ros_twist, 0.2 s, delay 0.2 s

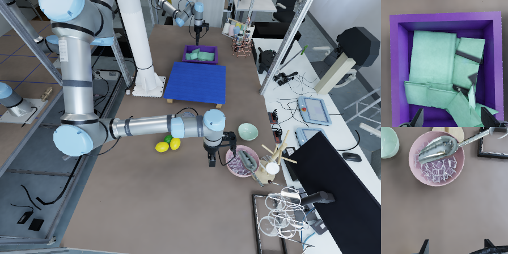R 502 -773 248, 6 0 -100, 6 -100 0, 88. L 395 455 170, 0 0 -100, -2 -100 0, 87. Camera 416 -1127 1000, -3 57 -82, 100 6 1

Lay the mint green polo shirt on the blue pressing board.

right_twist: {linear: {x: 0.000, y: 0.000, z: 0.000}, angular: {x: 0.00, y: 0.00, z: 0.00}}
right_gripper: {position: 0.088}
left_twist: {linear: {x: 0.199, y: -0.031, z: -0.169}, angular: {x: 0.00, y: 0.03, z: -0.15}}
left_gripper: {position: 0.087}
